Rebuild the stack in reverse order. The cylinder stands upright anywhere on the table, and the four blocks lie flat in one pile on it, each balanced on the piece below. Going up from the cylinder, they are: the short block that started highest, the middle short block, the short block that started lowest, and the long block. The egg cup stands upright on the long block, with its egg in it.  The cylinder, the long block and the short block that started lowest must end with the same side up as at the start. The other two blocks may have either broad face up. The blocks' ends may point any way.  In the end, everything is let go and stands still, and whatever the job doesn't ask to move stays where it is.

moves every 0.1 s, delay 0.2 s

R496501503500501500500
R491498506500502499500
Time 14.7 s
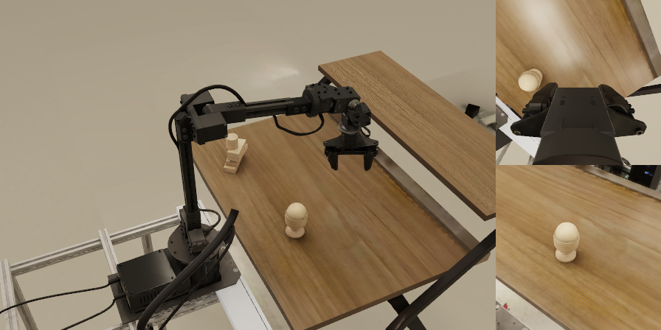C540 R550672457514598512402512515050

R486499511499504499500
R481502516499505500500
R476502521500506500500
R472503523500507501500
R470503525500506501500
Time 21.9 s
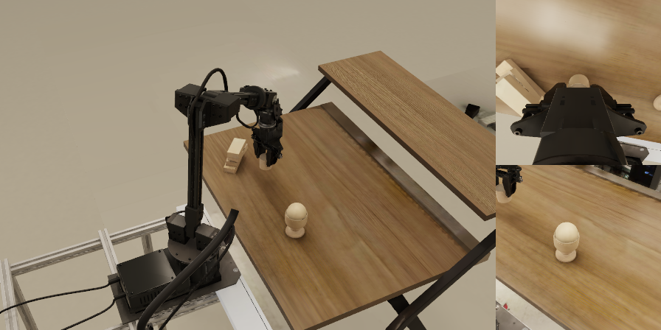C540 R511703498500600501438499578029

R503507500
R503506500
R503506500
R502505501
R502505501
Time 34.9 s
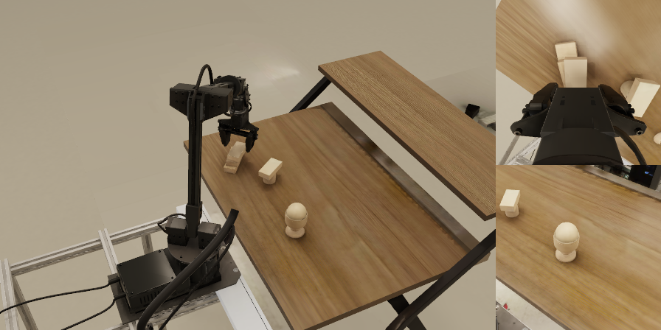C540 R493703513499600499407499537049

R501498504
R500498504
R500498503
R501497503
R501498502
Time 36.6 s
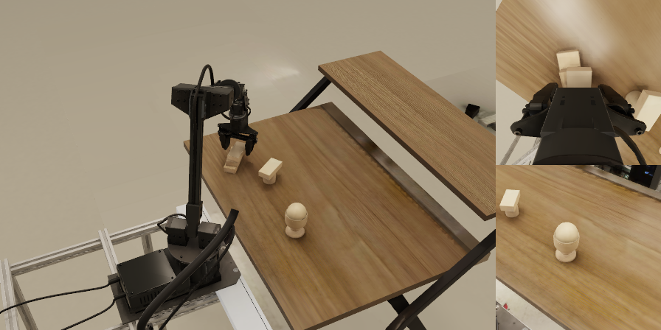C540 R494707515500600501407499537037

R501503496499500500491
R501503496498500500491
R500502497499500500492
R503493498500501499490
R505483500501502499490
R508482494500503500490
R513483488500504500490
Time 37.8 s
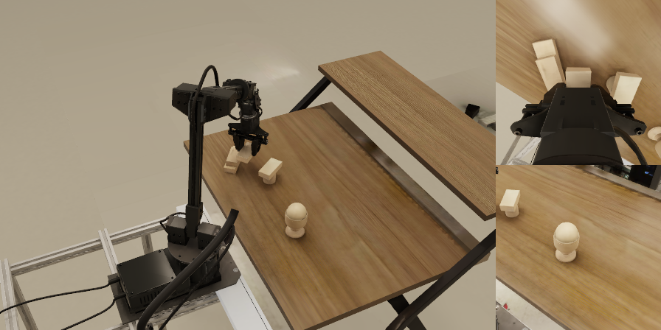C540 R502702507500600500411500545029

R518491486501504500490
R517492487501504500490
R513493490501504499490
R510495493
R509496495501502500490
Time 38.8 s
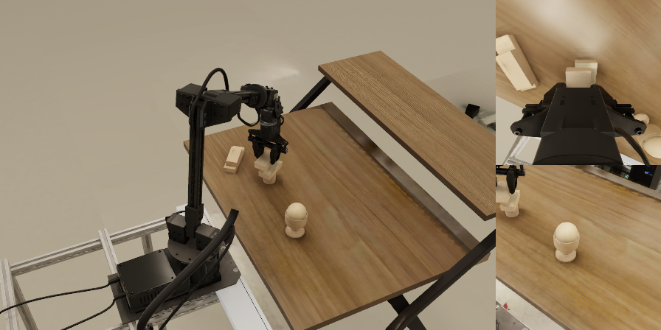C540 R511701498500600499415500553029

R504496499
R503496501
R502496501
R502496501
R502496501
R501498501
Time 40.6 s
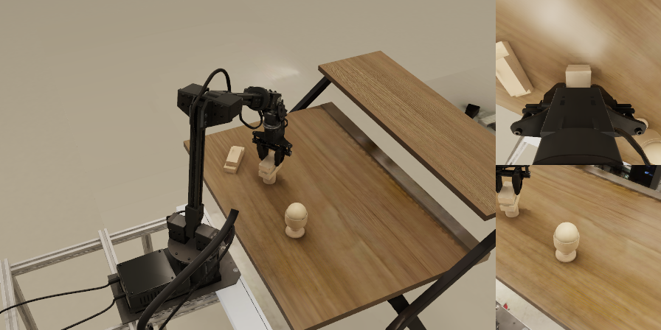C540 R514702498501600502416500554032

R498504499
R498503499
R499503499
R499492500500499500508
R499482501500499500508
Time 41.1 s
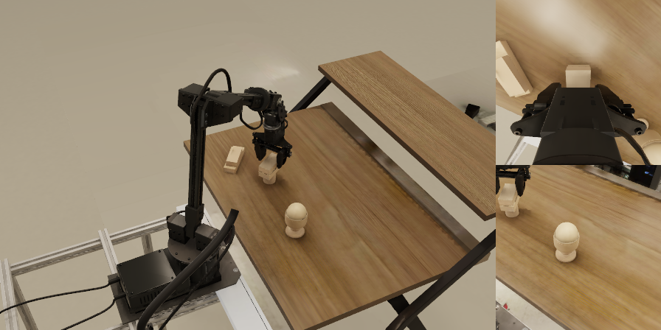C540 R514703498501600501416500554041

R492481509501495499505
R485484516502492499500
R476489522502489499500
R471496524501487499500
R477498520501490500500
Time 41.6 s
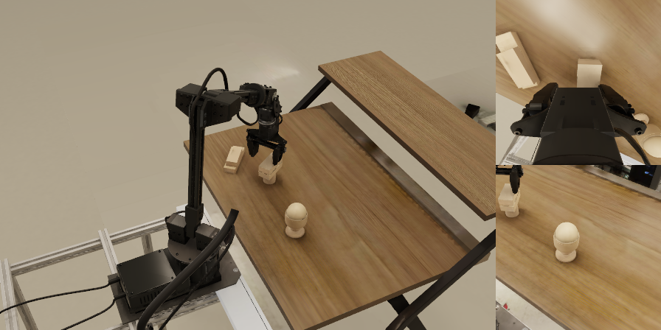C540 R508700501499600498412500547049

R479500520502490500500
R479503520502490499500
R479502520502491499500
R482501517502492500500
R488505513502494500500
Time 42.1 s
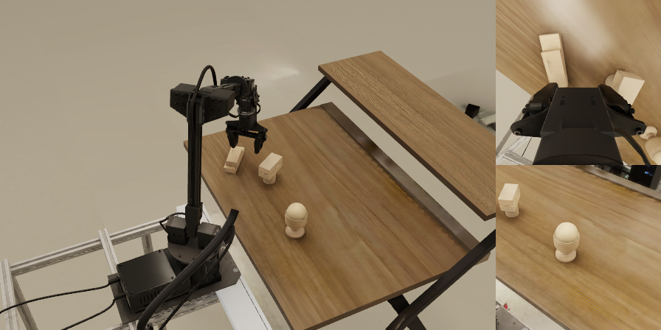C540 R496701509500600499405500532049

R493508508501495499500
R495508506501495499500
R496506505501496500500
R497506504500497500500
R496506504500497500500
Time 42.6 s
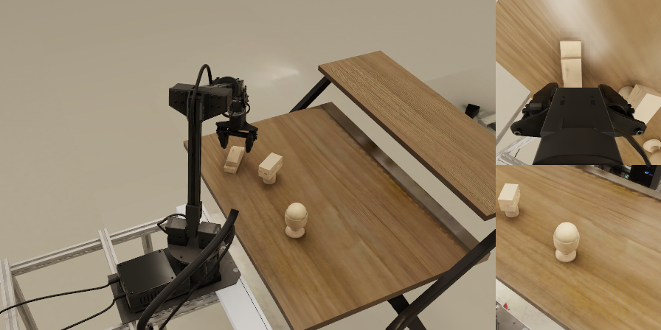C540 R493704512500600499403500524049

R496506504501497500500
R496505504501497500500
R498503503
R498500503
R499499503
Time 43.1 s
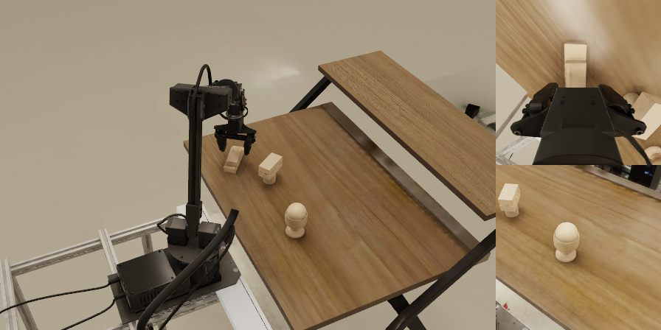C540 R492707513500600499402500521049

R499499503
R499499503
R499499503
R499499502
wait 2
R501504501
R501508501
R500511501
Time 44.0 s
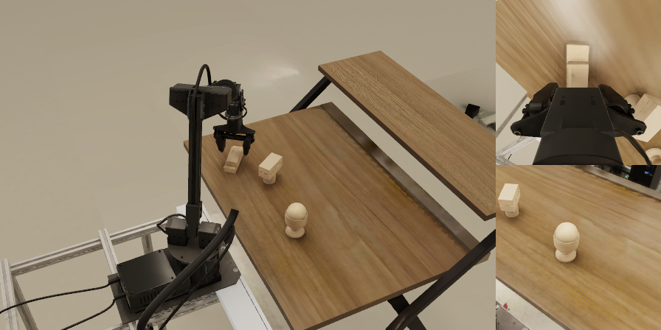C540 R492707514500600500402500520049

R500511500
R500508500
R500505499
R500503499500500500471
R500501499500500500471
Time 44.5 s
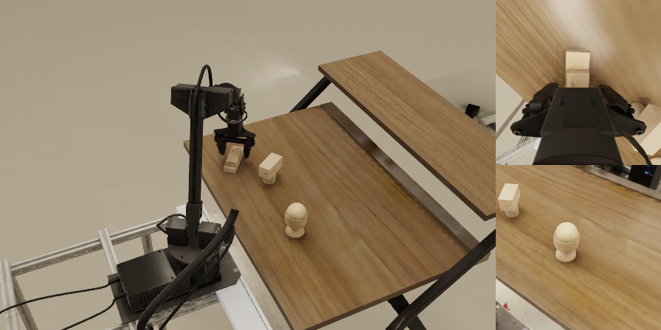C540 R492711515500600501402500520049

R500501498500500500483
R500501498499500500493
R500501498499500500493
R500501498500500500493
R501492498500502500490
R503483499500503500490
R506476497500506500490
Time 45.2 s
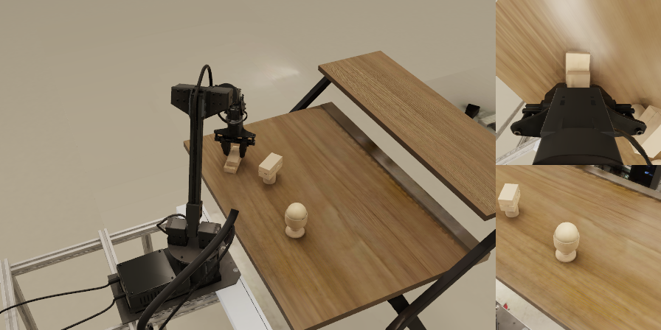C540 R492711515501600502402500520028

R509470496501509500490
R517471490502511499490
R526475483502513499490
R524482485501511500490
R524486484501510500490
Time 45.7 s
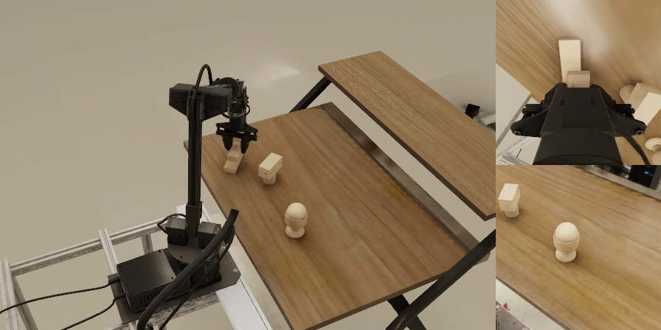C540 R496702511500600500405500531028

R523489483501510500490
R523490483500510499490
R519490486501509499490
R515492489501506500490
R514494491501506500490
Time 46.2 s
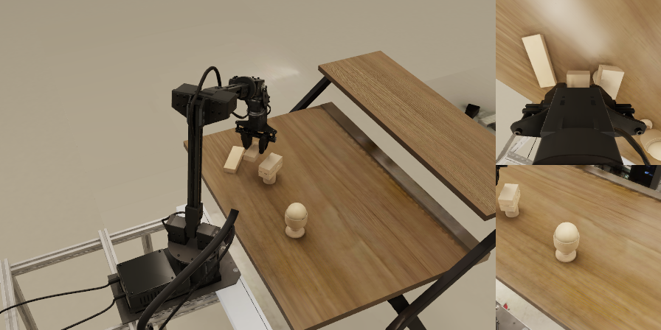C540 R506698503500600500410500544028

R512496493501506500490
R510496494501505500490
R509496494501504499490
R509496495502504499490
R509496496502504500490
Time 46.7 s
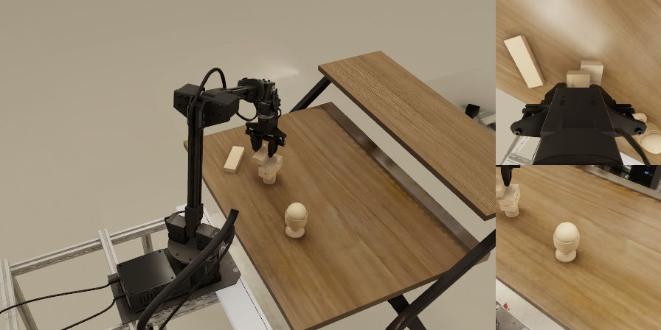C540 R510697500500600499414500550028

R508497495502504500490
R506497497501503500490
R504496499
R502495500
R502495501
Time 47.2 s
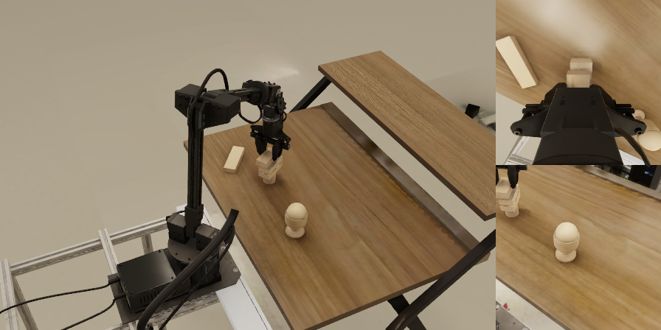C540 R512698498499600499415500553028

R503496501
R503496501
R502497500
R501497501
R501498501
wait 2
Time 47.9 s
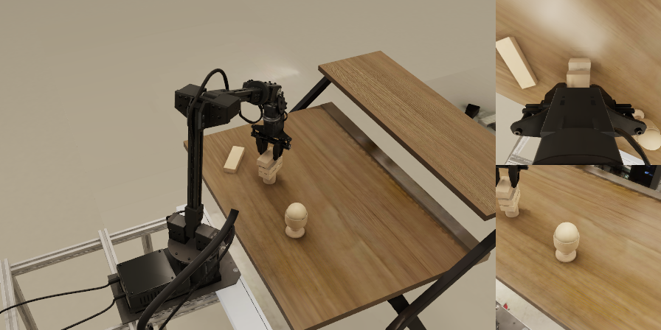C540 R513697498500600500416500554028

R501508500
R502518499499500500490
R502516500
R500512498
R499509498
R499508498
R499507498499500501515
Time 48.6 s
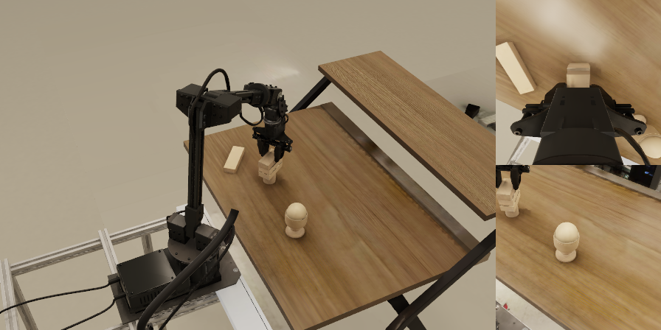C540 R514700499501600502416500554027

R499507498499500501515
R500506498498500501511
R500505499
R499505499
R499504499
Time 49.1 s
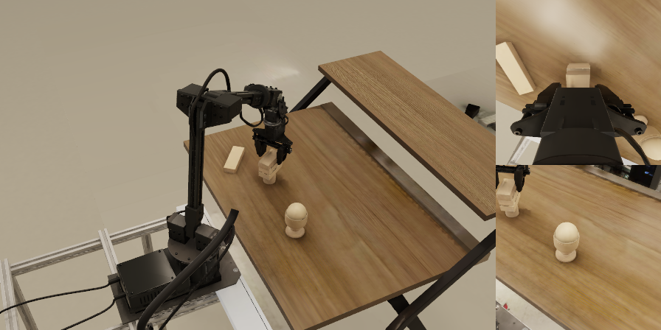C540 R514700498500600502416499555042

R499503499
R500493500500499500508
R500484500501499499508
R496479504501498499505
R491478507500495499500
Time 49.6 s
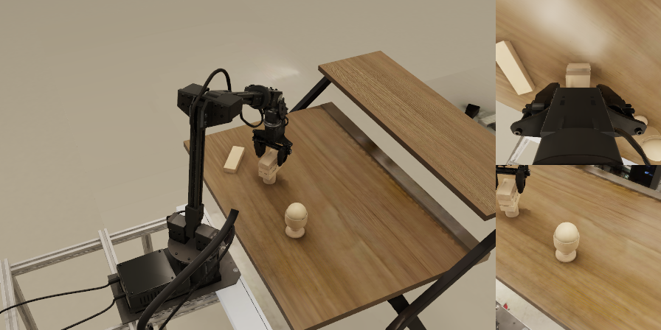C540 R513701498499600500416499554049

R482484517501493499500
R473492525501491500500
R480497518500493500500
R479498517501493499500
R474500521500493500500
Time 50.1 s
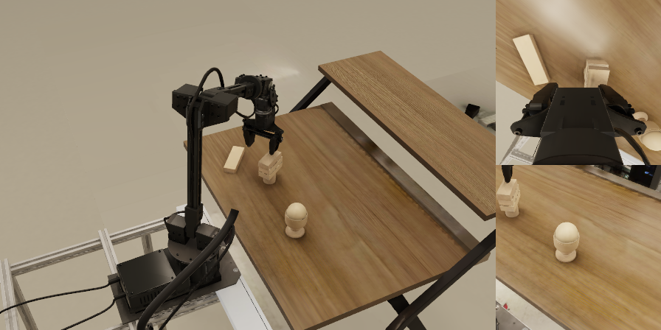C540 R506695503499600500411499545049

R472499523500492500500
R475508522501491499500
R479515520502491498500
R484513516501493498500
R490513510500495499500
